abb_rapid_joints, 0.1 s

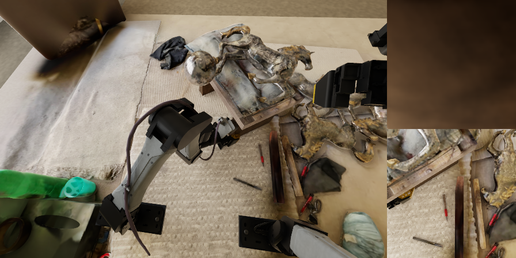R joints -12 77 97 -84 -5 -11, 273 -260 437, 44 1 -90, 1 -100 -1, 94. L joints -35 150 50 84 25 6, 355 -111 72, 47 -84 -25, -87 -49 1, 41. Camera 61 1 696, 42 9 -90, 12 -99 -5
T_ROB_R: MoveAbsJ [-11.9,77.0,97.0,-84.2,-5.5,-10.7], vmax, fine, tool0;
T_ROB_R: g_MoveTo 94.0;
T_ROB_L: MoveAbsJ [-34.8,150.3,50.0,84.1,24.9,5.9], vmax, fine, tool0;
T_ROB_L: g_MoveTo 41.0;

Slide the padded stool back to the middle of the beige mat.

T_ROB_L: MoveAbsJ [-31.5,150.3,47.7,84.4,30.8,8.5], vmax, fine, tool0;
T_ROB_L: g_MoveTo 30.4;
